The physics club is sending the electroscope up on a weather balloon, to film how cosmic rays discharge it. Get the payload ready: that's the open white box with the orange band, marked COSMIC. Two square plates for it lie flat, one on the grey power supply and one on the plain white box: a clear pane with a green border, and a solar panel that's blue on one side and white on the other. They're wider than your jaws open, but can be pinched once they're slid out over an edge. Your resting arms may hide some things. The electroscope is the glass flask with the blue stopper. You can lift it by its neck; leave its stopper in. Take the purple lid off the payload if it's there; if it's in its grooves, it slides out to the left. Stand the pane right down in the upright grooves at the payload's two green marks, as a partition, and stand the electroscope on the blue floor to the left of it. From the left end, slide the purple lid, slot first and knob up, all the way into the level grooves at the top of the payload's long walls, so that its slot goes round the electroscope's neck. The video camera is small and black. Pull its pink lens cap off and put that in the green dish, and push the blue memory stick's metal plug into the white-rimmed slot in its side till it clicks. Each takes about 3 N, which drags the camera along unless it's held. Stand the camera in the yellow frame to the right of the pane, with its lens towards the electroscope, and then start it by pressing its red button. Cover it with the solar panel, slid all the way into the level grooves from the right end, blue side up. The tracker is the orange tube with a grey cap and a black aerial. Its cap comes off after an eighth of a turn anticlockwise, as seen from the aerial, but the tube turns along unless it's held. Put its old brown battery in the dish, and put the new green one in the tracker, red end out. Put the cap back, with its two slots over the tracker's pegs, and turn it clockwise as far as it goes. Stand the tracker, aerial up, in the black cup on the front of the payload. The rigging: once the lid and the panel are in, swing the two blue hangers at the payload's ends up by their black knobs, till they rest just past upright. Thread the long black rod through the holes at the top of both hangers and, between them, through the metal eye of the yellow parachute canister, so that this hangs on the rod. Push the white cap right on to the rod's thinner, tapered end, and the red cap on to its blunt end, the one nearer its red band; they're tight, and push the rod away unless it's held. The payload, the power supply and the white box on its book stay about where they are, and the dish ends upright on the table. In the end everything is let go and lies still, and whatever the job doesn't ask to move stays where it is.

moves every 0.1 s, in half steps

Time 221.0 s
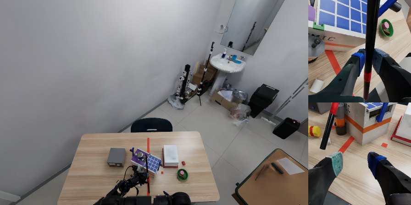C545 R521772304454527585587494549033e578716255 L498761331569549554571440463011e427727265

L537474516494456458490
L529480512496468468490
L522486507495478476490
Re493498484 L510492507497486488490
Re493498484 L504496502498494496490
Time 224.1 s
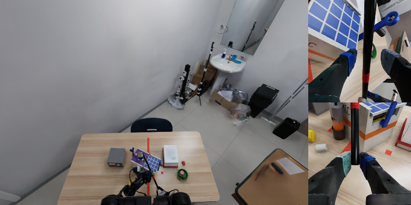C545 R515775313455528585587493549011e572721253 L503757334564536568563425479038e435732260

L500504498498500500506
hold
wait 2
L487494485
L473486473
L450492459506506506500
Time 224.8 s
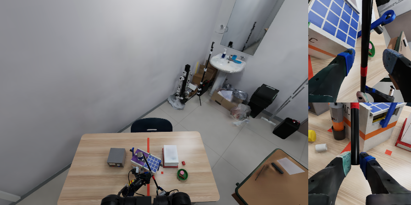C545 R515775313455528585587493549011e572721253 L501755331565534567562425478041e433729257

L436504455511512511500
L422548464521524525500
L415582476532536536500
R518494501502498494490e507488488 L403604487536538544500
R536488500505496488490e519476489 L404596495538538542500
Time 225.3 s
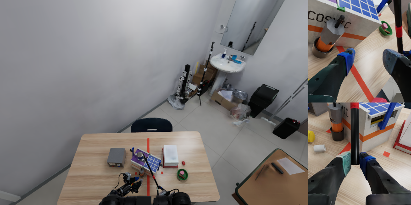C545 R517774314455527585586490549011e573719253 L483769323575533557565449443041e422721258

R568478500507492478490 L410592495540538538500
R590470501512488471490 L412590497540538538500
R608464504512486465490 L418586498536536536500e505516564
R610462502510486462490 L428578502536536532500e514520575
R614462502508484462490e550406531 L444558507529528526500
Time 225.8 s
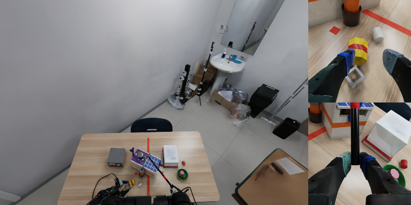C545 R542767314454533582574462556011e586702259 L462790320581541543550491414041e423724269

R612462502504482462490e540404542 L459540514521518519500
R614464500500484462490 L485518511512510509500
R612464500500482462490 L498506508
R610470498496482462490 L504496506
R606476494492478462490 L504498502
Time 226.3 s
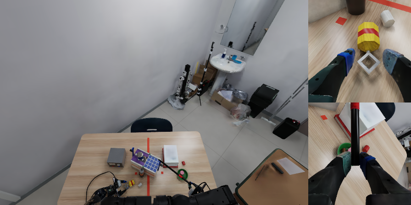C545 R571757316456545578551441563011e591681284 L458794321581543541546500411041e425726274

R607474492492482464490
R606470499494488468490e491462516
R580476504495492474490e496470498
R560482505499494480490
R530490504500498492490 Le497496510
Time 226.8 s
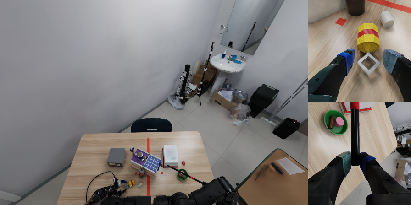C545 R591752315462557572533435569011e589674290 L459794321581542541545500411041e425726275

R512496501 Le497496510
hold
L496498504
L496500502
hold
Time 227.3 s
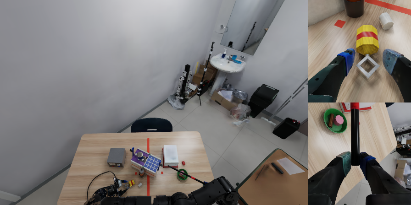C545 R591751315462558572532435569011e589674290 L459793321581542540545500411041e425725275

hold
hold
hold
hold
L508506506500498500517
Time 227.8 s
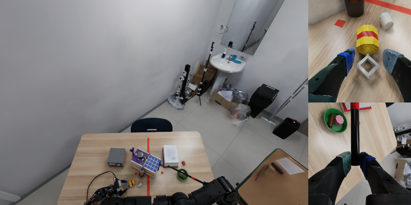C545 R591751315462558572532435569011e589674290 L459794321581542541545500411044e426726276

L517512511500498500517
L527514515500498500509
L535514516
L533512516
L531512514
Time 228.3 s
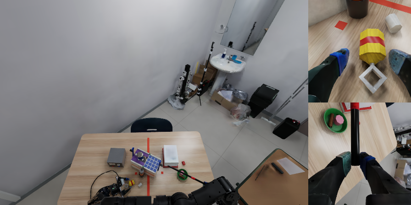C545 R591751315462558572532435569011e589674290 L463797325580543542547500412057e429728278

L524508507
L514504503
L506502500
L504502498
L506500498
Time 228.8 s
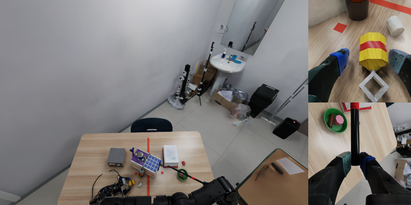C545 R591751315462558572532435569011e589674290 L465798325580543542547500412057e430729279

L506500498
L504500498
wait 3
L500500500500500498460
L500500500500500498460
L500502500500500500460
L500500502500500500466
